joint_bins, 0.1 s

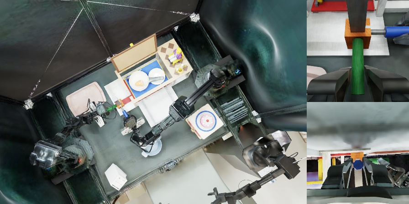R joints 12 60 -34 -65 87 122, 74 93 33, 92 6 -39, -4 100 5, 19. L joints 44 1 61 74 -29 -39, 149 169 38, 3 -71 -71, -100 -3 -1, 18. Camera -109 9 1459, 12 -7 -99, -48 -88 0

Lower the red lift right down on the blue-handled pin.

126 128 128 127 128 128 25 128 128 128 128 128 128 64
